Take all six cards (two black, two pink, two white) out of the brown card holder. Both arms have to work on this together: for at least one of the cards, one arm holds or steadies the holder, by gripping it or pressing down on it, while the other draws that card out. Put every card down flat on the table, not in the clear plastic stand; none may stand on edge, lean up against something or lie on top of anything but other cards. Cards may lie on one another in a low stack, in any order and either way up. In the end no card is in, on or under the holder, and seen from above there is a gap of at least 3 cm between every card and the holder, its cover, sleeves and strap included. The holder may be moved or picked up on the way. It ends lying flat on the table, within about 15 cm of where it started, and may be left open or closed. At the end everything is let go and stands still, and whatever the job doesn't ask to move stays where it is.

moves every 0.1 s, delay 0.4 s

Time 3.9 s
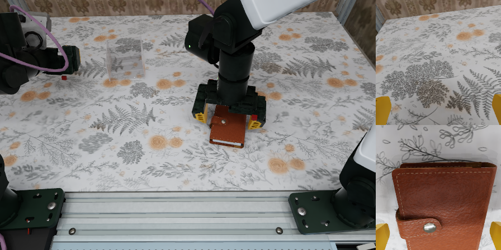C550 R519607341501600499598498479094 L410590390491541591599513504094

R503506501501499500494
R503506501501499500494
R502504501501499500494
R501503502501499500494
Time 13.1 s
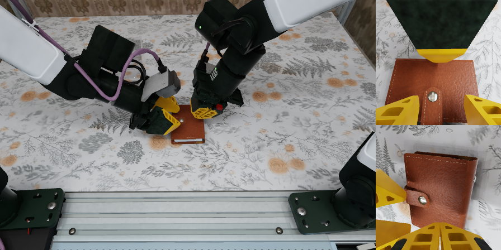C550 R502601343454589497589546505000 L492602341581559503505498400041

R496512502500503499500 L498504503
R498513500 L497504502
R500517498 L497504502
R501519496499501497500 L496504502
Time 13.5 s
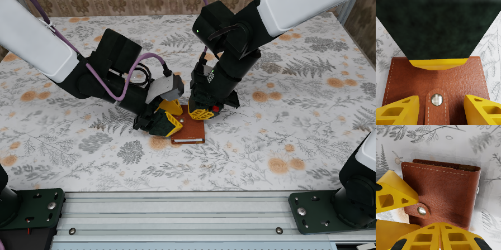C550 R500604345453588498588547503000 L493605343580560499500498400041

R501518496499501497500 L496504502
R501516496 L496504502
R501515496 L496504502
R501515496499500497500 L496504502
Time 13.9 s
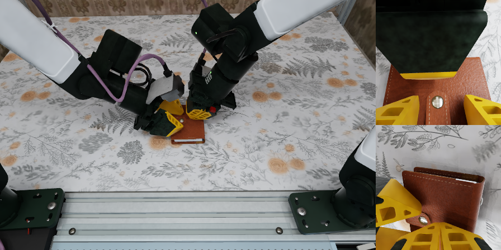C550 R499606345452588499588548502000 L494605343581559499499499400041

R501515496499500497500 L497504501
R501515496499500497500 L497504501
R502515496499500497500 L497504501
R502515496499500497500 L497503500
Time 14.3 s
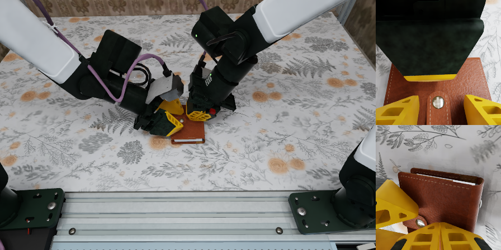C550 R499606346452588500588548502000 L494605343582558498499499400041

R502515496499500497500 L497503500
R502515496499500497500 L497503500
R502515495499500497500 L497503500
R502515495499500497500 L497503500
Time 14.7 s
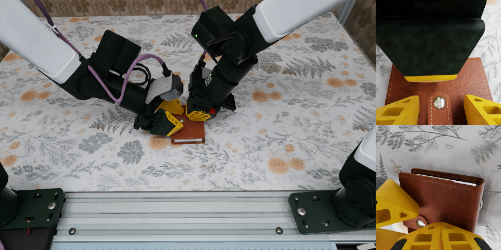C550 R499606346452588500588548502000 L494605343582557498499499400041

R502515495499500497500 L497503499
R502515496499500497500 L497503499
R502515496499500497500 L497503499
R502515495499500497500 L498503499
R502515495499500497500 L498502499
R502515496499500497500 L498502499
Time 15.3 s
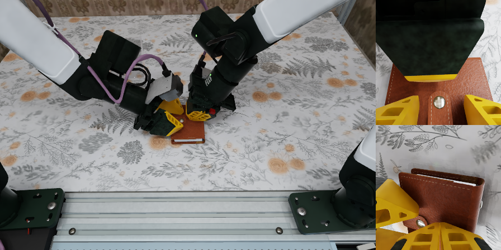C550 R499606346452588500588548502000 L494605343582557499499500400041

R502515495499500497500 L498503499
R502514496499500497500 L498502499
R502515495499500497500 L498502499
R502515495499500497500 L498502500
R502515496499500497500 L498501500
R502515495499500497500
R502515495499500497500
R502515496499500497500
R502515495499500497500
R502515495499500497500
R502515496499500497500
R502515496499500497500 L499501500499499500495
R502515495499500497500 L499501500499499500495
R502515495499500497500 L500501499499500500495
R502515495499500497500 L501501498499500500495
R502515495499500497500 L501501498499501500495
R502515495499500497500 L501501498499501500495
R502515495499500497500 L501501497499501500495
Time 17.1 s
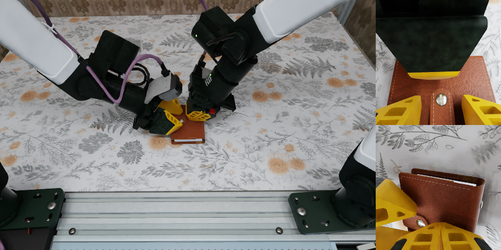C550 R499606346452587500587548502000 L493605344582558500500500400037

R502515495499500497500 L501501497499501500495
R502515495499500496500 L501501497499501500495
R502515495498500496500 L502501497499501500495
R502515495498500496500 L502501497499501500495
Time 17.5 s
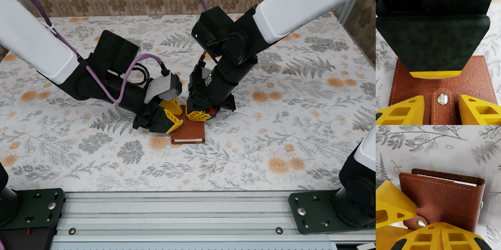C550 R499606346451587500587549502000 L493605344582558501501500400031

R502515495498500496500 L502501497499501500495
R502515495499500496500 L502501497499501499495
R502515495498500496500 L502501497499502499495
R502515495498500496500 L502501497499501500495
